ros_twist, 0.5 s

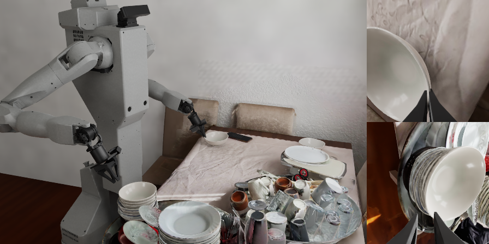R 376 -438 206, 52 12 -84, 83 15 54, 19. L 250 476 49, 46 20 -86, -79 -35 -51, 3. Camera 1336 -1410 935, -52 78 -34, 84 55 0

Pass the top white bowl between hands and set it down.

right_twist: {linear: {x: 0.020, y: 0.014, z: -0.042}, angular: {x: 0.00, y: 0.00, z: 0.01}}
right_gripper: {position: 0.020}
left_twist: {linear: {x: -0.003, y: -0.003, z: 0.017}, angular: {x: 0.01, y: -0.01, z: -0.01}}
left_gripper: {position: 0.020}
